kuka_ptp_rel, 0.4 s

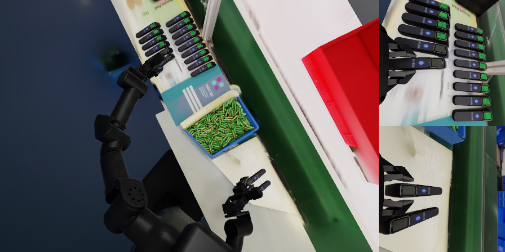R joints 25 -20 20 -125 -47 34 -57, 321 -181 39, 64 -18 -75, -28 -96 0, 44. L joints -23 47 -17 -50 13 28 -31, 498 603 25, 56 4 -83, -23 -95 -21, 31. Camera 305 219 1215, 4 3 -100, 64 -77 0

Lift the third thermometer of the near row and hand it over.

R: PTP_REL {A1 0.01, A2 -0.46, A3 -0.32, A4 -2.01, A5 -1.57, A6 1.32, A7 -1.76}
R: GRIP(44.9)
L: PTP_REL {A1 1.92, A2 1.52, A3 1.09, A4 -4.99, A5 1.37, A6 3.51, A7 0.44}
L: GRIP(0.0)
